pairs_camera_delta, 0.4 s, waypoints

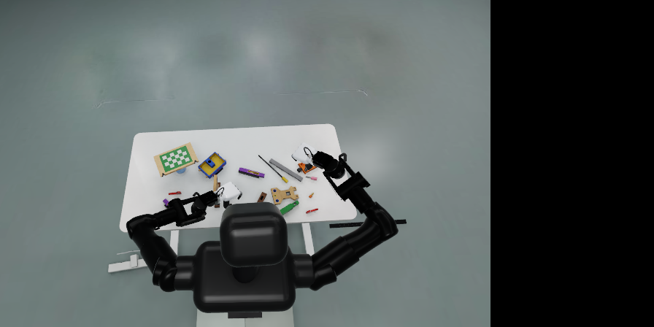R 249 6 1190, -14 55 82, -59 -71 38, 52, tips -45 113 187, -45 183 203, -49 123 148, -68 130 138, -88 137 128. L -49 187 1306, 31 62 72, 71 -66 26, 36, tips 36 107 189, 39 180 200, 43 125 148, 65 130 140, 85 134 133. Camera 1309, 0 -47 -88

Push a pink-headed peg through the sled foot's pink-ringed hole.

R: position x=+0 y=+0 z=+0 grip=-2 thumb thumb_x=+0 thumb_y=-1 thumb_z=+0 index index_x=+0 index_y=+1 index_z=+0 | L: position x=-8 y=+27 z=+27 rotation rx=-2.2 ry=-0.7 rz=+7.1 grip=-3 thumb thumb_x=+0 thumb_y=-1 thumb_z=+0
